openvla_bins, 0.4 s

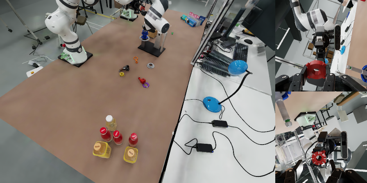R 69 -697 993, -36 -74 58, -86 2 -51, 60. L 44 -749 1028, 56 70 -44, -33 68 65, 40. Camera 767, 6 -56 -83

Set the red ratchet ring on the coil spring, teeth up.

122 117 133 129 133 127 171 128 128 128 128 128 128 0
